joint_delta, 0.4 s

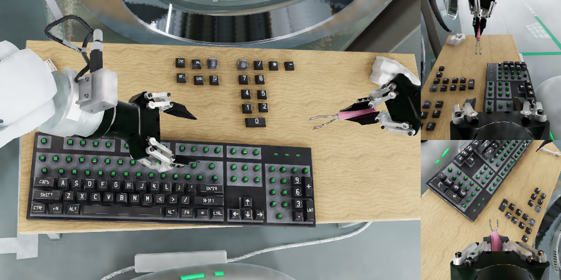R joints 97 44 -146 114 36 19 -30, 417 -203 490, 17 47 -86, 77 48 42, 14. L joints 128 25 -82 -112 -65 8 43, 379 56 490, -1 -79 -61, -100 1 0, 67. Camera 149 196 1235, 29 -21 -94, -8 -98 19

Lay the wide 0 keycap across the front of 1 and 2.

R309358520319757598400486 L495491501494502502503501
